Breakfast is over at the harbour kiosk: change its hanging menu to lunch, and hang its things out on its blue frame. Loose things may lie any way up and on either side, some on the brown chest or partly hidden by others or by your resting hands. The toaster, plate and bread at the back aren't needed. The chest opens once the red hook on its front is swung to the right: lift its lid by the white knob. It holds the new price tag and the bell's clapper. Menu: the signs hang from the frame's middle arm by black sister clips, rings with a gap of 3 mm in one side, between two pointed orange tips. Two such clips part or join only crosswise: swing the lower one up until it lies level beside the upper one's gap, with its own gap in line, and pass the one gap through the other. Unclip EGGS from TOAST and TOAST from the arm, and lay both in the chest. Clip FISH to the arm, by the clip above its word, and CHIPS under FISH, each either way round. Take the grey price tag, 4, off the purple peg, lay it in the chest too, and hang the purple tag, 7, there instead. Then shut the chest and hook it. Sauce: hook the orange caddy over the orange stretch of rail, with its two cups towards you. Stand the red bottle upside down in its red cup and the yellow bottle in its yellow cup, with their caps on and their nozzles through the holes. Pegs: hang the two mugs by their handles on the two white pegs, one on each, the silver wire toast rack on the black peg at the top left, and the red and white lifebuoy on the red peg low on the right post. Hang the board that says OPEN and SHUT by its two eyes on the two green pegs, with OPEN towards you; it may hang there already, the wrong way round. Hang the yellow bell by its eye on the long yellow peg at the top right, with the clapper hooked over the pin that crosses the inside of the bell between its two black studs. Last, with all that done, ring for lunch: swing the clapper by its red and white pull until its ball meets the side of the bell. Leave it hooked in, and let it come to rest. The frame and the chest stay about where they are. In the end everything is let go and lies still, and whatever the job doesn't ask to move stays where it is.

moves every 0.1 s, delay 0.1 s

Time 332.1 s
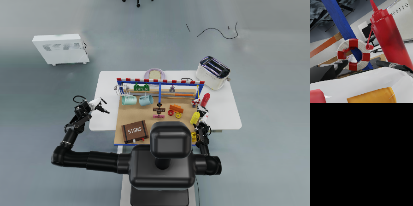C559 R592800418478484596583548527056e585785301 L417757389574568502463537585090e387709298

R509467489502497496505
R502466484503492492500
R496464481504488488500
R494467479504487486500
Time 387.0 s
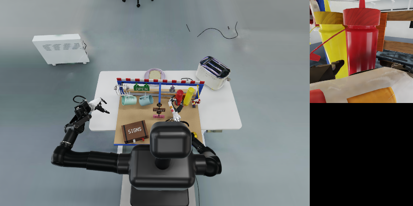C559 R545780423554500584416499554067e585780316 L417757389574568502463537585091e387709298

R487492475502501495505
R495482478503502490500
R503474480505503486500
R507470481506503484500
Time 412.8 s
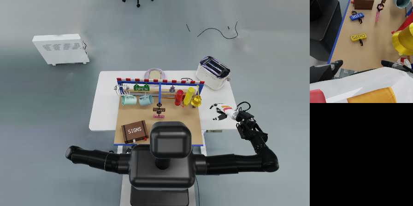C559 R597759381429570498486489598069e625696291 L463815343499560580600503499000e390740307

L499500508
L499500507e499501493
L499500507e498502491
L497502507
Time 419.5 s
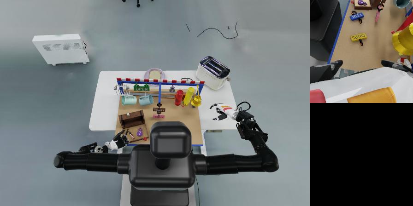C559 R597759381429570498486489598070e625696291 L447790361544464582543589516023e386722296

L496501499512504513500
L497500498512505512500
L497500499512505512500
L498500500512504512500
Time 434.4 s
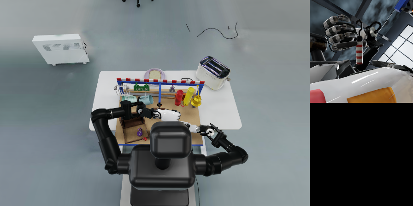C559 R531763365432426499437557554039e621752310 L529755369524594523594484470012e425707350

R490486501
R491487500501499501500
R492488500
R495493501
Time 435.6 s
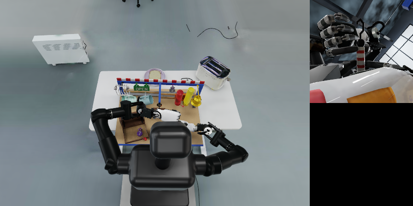C559 R527757365433425498436555553011e621751312 L529755369524594524594484470012e425707350

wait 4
L501500499500501499533
L500500499500501500533
L500500500500500500519
L499502502501499501505
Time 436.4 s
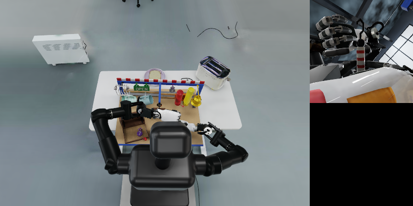C559 R527757365433426498436556554011e621751312 L529754368525594523594483469033e426707350

L499501501
hold
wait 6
L497490498
L494479495
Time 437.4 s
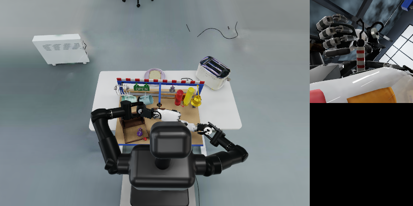C559 R527757365433426498436556554011e621751312 L528753368524594523594484470033e425705350

L495477495
L496482496
L498490497
L500496499
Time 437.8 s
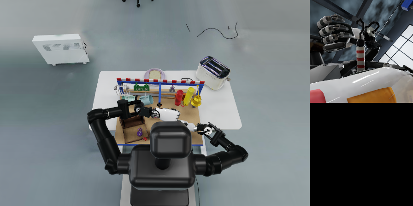C559 R527757365433426498436556554011e621751312 L526746367524594524594484469033e422702348

hold
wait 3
R503504499503504497493 L488498502499495501500
R507509498505507494493 L476497504499490504500
R511513499506510493493 L469498506500487505500
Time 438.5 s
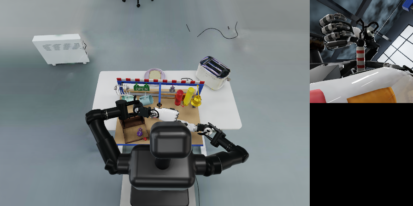C559 R528759365430428498441556559011e622750309 L521746367520595524596486476033e419701345

R513514500507511493493 L466501507500486506500
R510511500505509494493 L474502506499489504500
R511512501504509494493 L475503507499490504500
R514513501506511494493 L469506509499487505500
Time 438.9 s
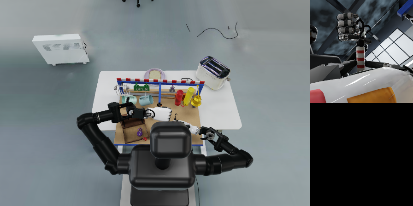C559 R532763365424435501455554571011e625748303 L509746370509596526600493494033e412698338

R513512501505509495493 L474506508500489505500
R512513503504509495493 L474507507500489504500
R514515505505511494493 L470508509499487505500
R513513504504510495493 L472507508499489504500
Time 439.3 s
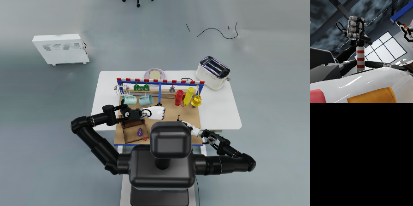C559 R538769366420441508470551581011e626747298 L497750374497597525599500512033e406698333

R513512505504510495493 L473507508499489504500
R515513508505511494493 L469509509499487505500
R514513507504510494493 L472508508499488504500e489507491
R513513509505509494493 L472508508499489504500e489508491
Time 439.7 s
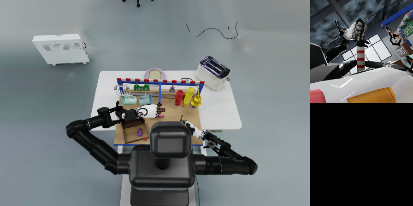C559 R542773368417446515484547587011e627747294 L487752377488597523596506527033e402698328

R513513511505510493493 L469509508499488504500
R514512512504510494493 L471509508499488504500
R513511512505509494493 L471510508499488504500
R514512515506510493493 L468510508499487505500
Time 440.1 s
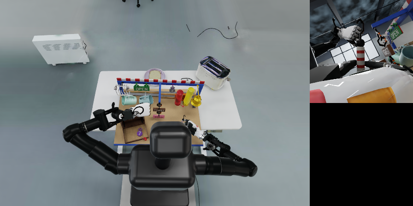C559 R548778373415452523502540591011e626749292 L473756380477596518589512544033e398700324

R513511515505509493493 L469510508499488504500
R514511517505509493493 L470510508499489504500
R515511520506510493493 L467511508499488505500
R514509520506509494493 L469510508499488504500
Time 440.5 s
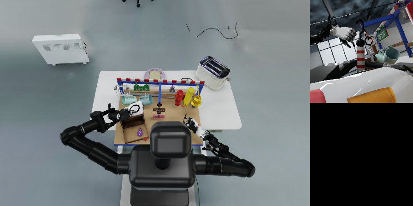C559 R552782379414458530516534593011e625752292 L462759383469594513580518557033e396701321

R515508522506509494493 L469510507499488504500
R517508525507510493494 L467510508499487505500
R516508524507509494494 L468510507499488504500
R518507526507508494494 L469511507499488504500
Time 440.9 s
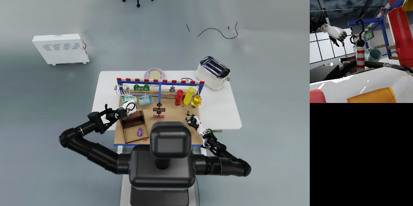C559 R558786389415463538532522592011e622757294 L447764386461592505566524571033e395702319

R520507529507509494494 L468512507498487505500
R520506530507509494494 L469511506498488505500
R518505527506508496494 L472510506499490504500e498507501
R516504524505506497494 L476509505499491504500
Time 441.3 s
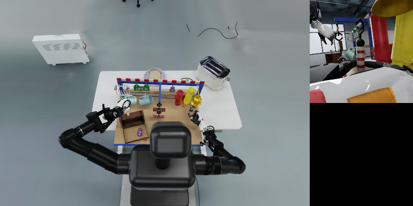C559 R565788399417465544543512590011e618762298 L436767389456590497553529580033e394703318

R513503519504505497494 L481508503499492503500
R511502515503504497494e491510504 L486506503499494502500
R508501510502503498494e493508501 L490505501499496501500
R507502507 L492504501499497501500
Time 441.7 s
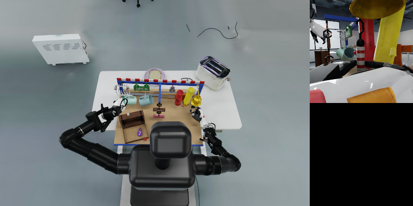C559 R569789407419465547549505587011e614766302 L428770390453588491543532584033e394705319

R506503507501502499494 L492504501499497502500
R506501508502502499494 L492504501500497502500
R506500507 L493504501500498501500
R506500506502502499494 L493504501499498501500
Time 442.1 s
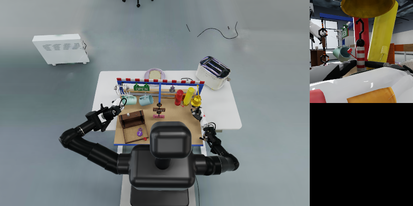C559 R571790409420465548550504586011e613767303 L426771390452587489540533585034e394705319

R506500506502502499494 L493503502499497501500
R505501506 L494503501
R504500504 L497502500
R502500501e497504498
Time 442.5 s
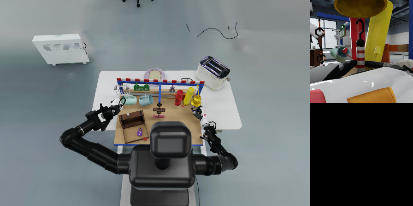C559 R573790412420465549551503586011e612768304 L424772391451586487537534586034e394705319

Re497504497
R502502500
R502502500
R502502500
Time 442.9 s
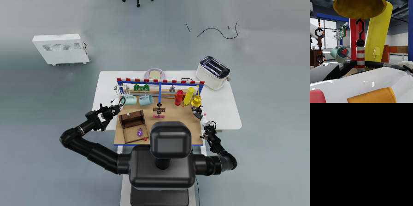C559 R573790412420465549552502586011e611768304 L424772391451586487537534586034e394705319

R501501499
hold
hold
hold
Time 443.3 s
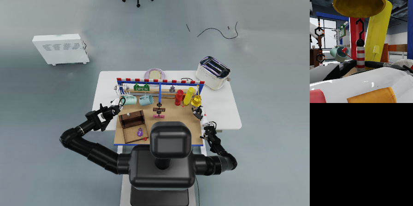C559 R573790412420465549552502586011e612768304 L424772391451586487537534586034e394705319

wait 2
R500494500
R500488501
R501486501500501501494
R501486501
R501486501
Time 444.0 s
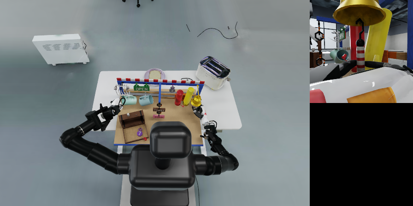C559 R573785412421465549552503585011e613767303 L424772391451586487537534586034e394705319

R501486501500500501494
R501487500
R502487500500500501494
R502486501500500502494
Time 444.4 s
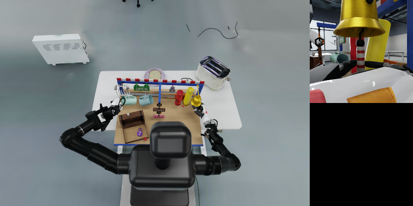C559 R573780412421464549552503586011e615765302 L424772391451586487537534586034e394705319

R501486501
R501487501
R501487501
R501492501
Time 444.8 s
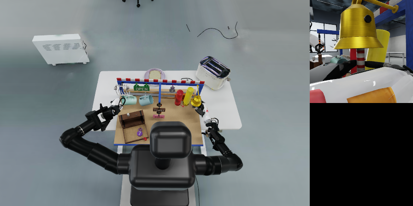C559 R573774412421462549552504586011e617763302 L424772391451586487537534586034e394705319

R500497500
R500500497
R500500494
R501501492
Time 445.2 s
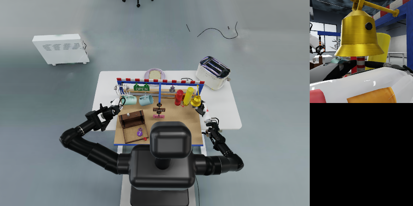C559 R573773411421462549551504586011e618762301 L424772391451586487537534586034e394705319

R501500492
R501500496
hold
R501504501
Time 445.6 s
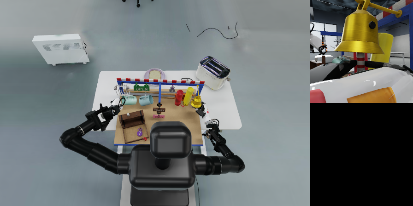C559 R573773409421463549551504586011e618762299 L424772391451586487537534586034e394705319

R501507501
R500509501
R500506501
R500502501
